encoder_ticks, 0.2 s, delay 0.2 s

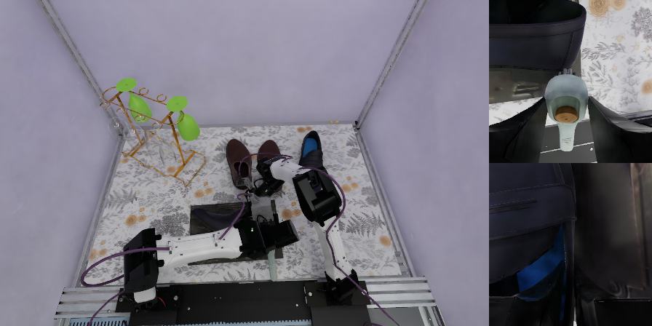R joints 26 133 92 -64 -58 -38, 258 -35 38, -49 70 -52, 57 -20 -80, 8. L joints -76 104 86 -49 -31 -73, 158 -87 134, 58 -20 -79, -1 -97 23, 43. Camera -123 -7 973, 56 -1 -83, -2 -100 0
2340,3566,3095,1325,1390,1614,8,1179,3227,3026,1494,1699,1212,43

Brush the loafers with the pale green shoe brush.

2345,3567,3096,1314,1417,1616,0,1215,3264,3011,1511,1664,1216,0
